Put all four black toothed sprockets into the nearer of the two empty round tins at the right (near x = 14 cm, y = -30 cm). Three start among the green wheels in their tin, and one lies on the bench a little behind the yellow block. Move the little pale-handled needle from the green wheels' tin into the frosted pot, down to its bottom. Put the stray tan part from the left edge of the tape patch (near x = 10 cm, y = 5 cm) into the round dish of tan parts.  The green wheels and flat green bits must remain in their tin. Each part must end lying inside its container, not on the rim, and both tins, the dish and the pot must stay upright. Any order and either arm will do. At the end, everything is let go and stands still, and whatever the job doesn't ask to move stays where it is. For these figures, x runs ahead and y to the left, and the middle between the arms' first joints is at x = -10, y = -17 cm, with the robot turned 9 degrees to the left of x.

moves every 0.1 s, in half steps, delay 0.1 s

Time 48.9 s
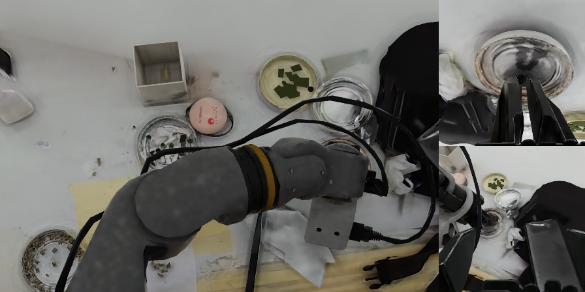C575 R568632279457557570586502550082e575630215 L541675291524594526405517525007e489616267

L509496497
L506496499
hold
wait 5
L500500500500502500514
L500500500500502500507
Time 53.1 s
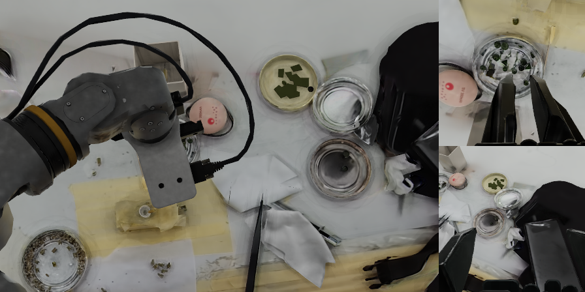C575 R568632279457557570586502550082e575630215 L482668295500600500405500469013e450608266

L494518497
L494516501
L496510501
L496506499
L496504499
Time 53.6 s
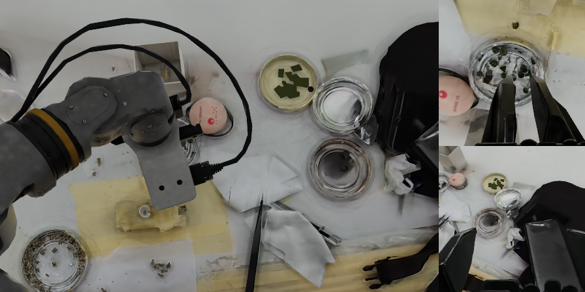C575 R568632279457557570586502550082e575630215 L482670295501600499405500467013e450609266

hold
hold
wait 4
L496506499
L494514499
L494512499
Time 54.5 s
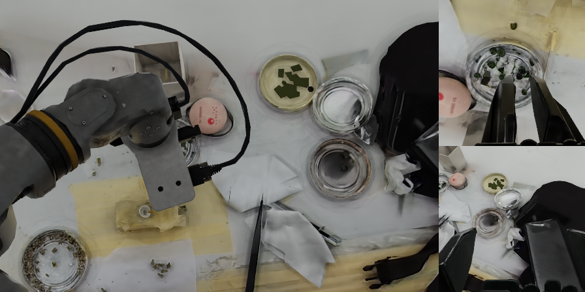C575 R568632279457557570586502550082e575630215 L481671295501600499406500467013e450609266

L496512501
L500512500
L500510500
L502510498
L502510500
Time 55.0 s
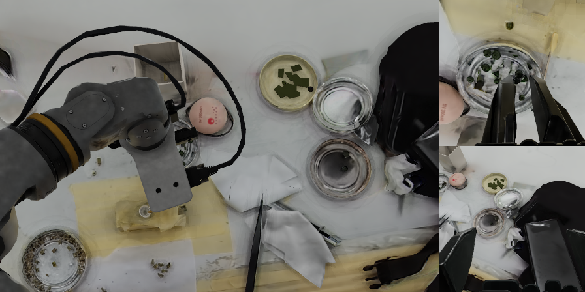C575 R568632279457557570586502550082e575630215 L481674295500600499406500466013e450611266

L502510500
L502510500
L502508498
L502506498
L502504498
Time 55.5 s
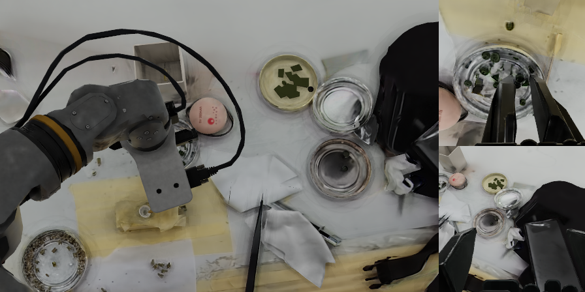C575 R568632279457557570586502550082e575630215 L480676295500600499406500466013e451612266

hold
hold
hold
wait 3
L500500500498500500487
L500500500498500500487
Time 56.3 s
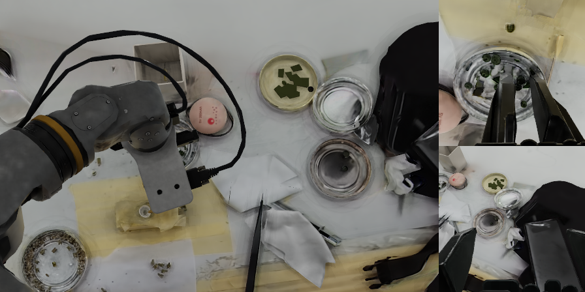C575 R568632279457557570586502550082e575630215 L481676295500600499406500467010e451612266

hold
hold
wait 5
L504472501502494498496
L508446501505490497496
L536440500508484491496
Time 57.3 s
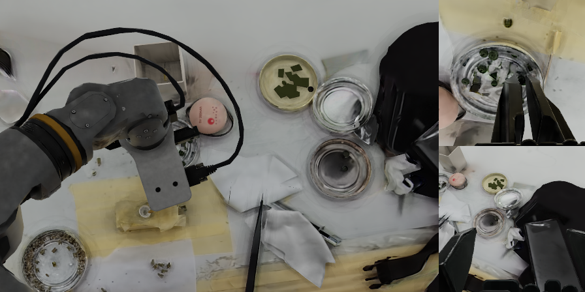C575 R568632279457557570586502550082e575630215 L480674296500600499407500464006e451612266

L565450499508480487496
L579470500508476487496
L585480501508474487496
L583488502509474485496
L581492502511474486496
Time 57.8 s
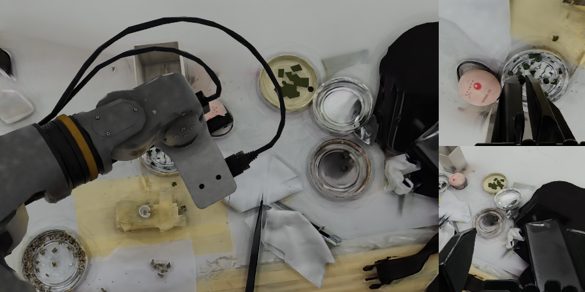C575 R568632279457557570586502550082e575630215 L493667296505600505414507450006e453610267

L581494502509474485496
L583494502509472485496
L581494504509472485496
L578494506509472485496
L576494507509472485496
